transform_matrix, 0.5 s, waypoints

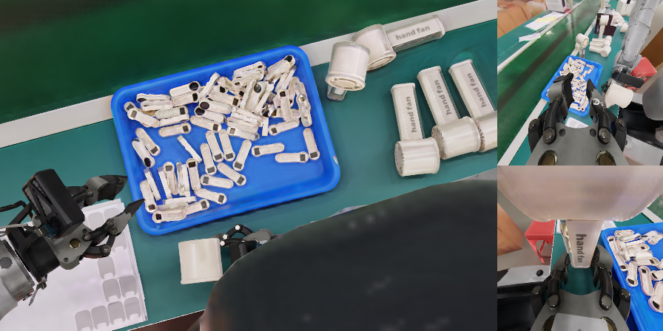R 212 106 49, 14 96 -23, 99 -14 1, 39. L 310 163 253, 35 -89 -30, -93 -37 0, 21. Camera 183 42 1022, 16 -4 -99, -26 -96 0
right matrix: 0.022 0.989 0.144 0.212 0.224 -0.145 0.964 0.106 0.974 0.011 -0.225 0.049; gripper: 0.039
left matrix: 0.107 -0.931 0.349 0.310 -0.279 -0.365 -0.888 0.163 0.954 -0.003 -0.298 0.253; gripper: 0.021

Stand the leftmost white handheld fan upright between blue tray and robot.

right matrix: 0.021 0.990 0.143 0.208 0.223 -0.144 0.964 0.109 0.975 0.012 -0.223 0.035; gripper: 0.000
left matrix: 0.104 -0.931 0.349 0.310 -0.275 -0.364 -0.890 0.162 0.956 -0.004 -0.294 0.255; gripper: 0.022
